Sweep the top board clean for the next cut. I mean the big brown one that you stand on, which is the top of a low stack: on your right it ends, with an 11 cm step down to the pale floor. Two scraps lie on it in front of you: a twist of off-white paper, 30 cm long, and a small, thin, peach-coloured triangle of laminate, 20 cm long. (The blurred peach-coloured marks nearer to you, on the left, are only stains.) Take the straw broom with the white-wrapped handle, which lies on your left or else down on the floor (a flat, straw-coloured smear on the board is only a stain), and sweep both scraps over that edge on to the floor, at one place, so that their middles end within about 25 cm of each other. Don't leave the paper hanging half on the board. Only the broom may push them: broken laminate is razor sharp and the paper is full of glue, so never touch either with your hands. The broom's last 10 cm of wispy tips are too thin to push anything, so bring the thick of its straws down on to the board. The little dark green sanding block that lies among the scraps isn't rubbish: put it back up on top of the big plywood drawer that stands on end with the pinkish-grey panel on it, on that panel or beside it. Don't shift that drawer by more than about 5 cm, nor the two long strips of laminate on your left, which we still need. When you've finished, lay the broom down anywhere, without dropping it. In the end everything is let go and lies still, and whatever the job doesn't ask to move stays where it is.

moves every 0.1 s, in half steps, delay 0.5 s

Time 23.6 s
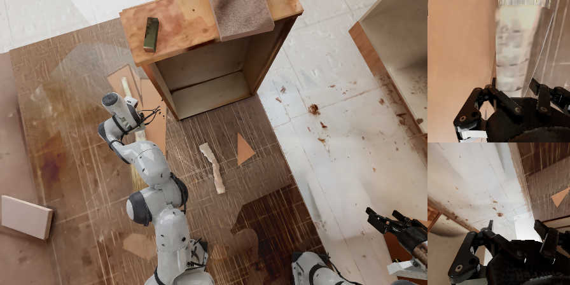C579 R644674225506588547401501510088e611628079 L383770331492600497407492466070e448674234

L500508500
L500506500
L500506500
L500508500
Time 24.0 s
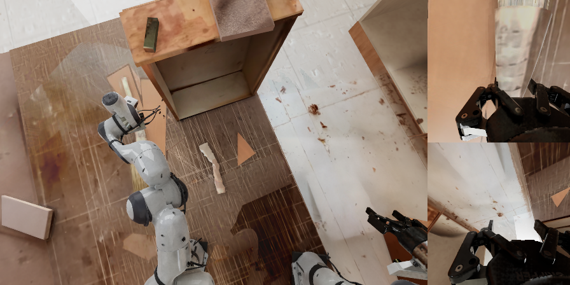C579 R644674225506588547401501510088e611628079 L383770331492600496407491466065e448674234

L504458490500500497490
L506410481498498493490
L509370467494496492490
L506368459491496492490
L499392448488494492490
L495400441486492492490
L492392435484490494490
L493390437487490493490
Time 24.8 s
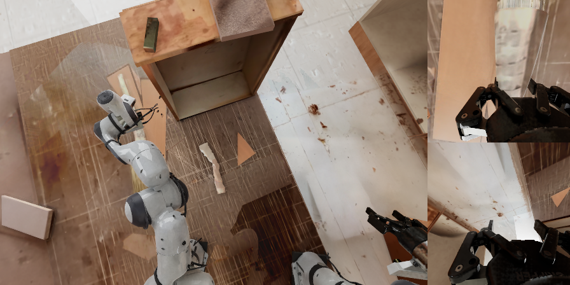C579 R644674225506588547401501510088e611628079 L383759329495600496407494465065e449668233

L496396434486490492490
L495398429486488492490
L496412419488478495490
L498426411490472496490
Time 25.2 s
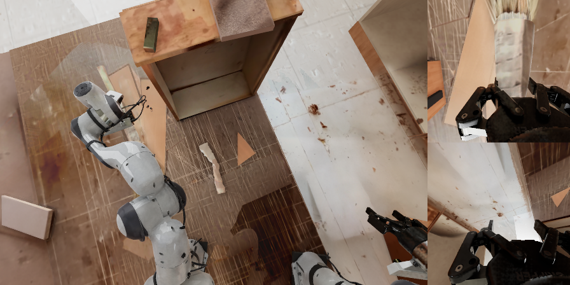C579 R644674225506588547401501510088e611628079 L383736319501599488408496460065e450654229

L505462409494470497490e528420452
L506484421497470500490e529426451
L506500440501476501490
L505500439501474501490
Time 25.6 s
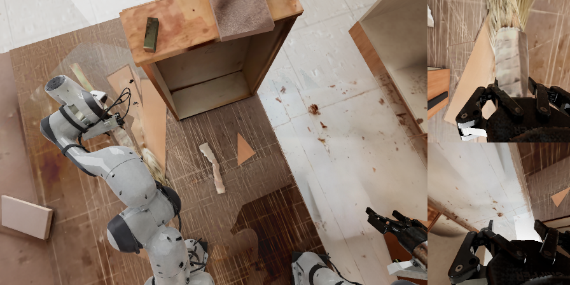C579 R644674225506588547401501510088e611628079 L382715305508597479412496452065e448645224

L503498432500470503490
L505498439500476500490
L503496440501476501490
L503498438500470503490
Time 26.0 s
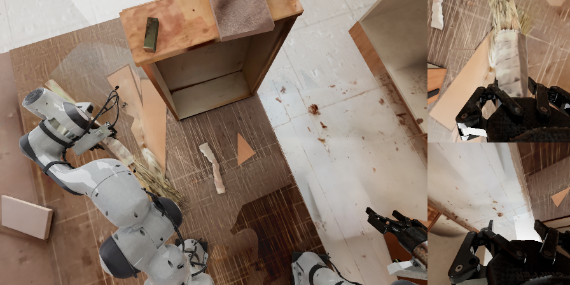C579 R644674225506588547401501510088e611628079 L382708289514597478425496434065e452631215

L505500439501476501490
L505498439501476501490
L502498436500470503490
L506498443500476500490
